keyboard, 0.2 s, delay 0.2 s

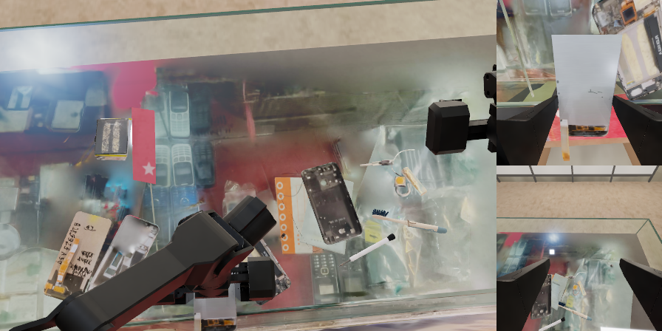R 305 621 381, -10 63 77, 99 1 12, 86. L -56 876 184, -2 100 -2, 100 2 5, 64. Camera 920, 0 91 42, 100 0 0

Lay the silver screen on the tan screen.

L> a22 w16 e2 x6
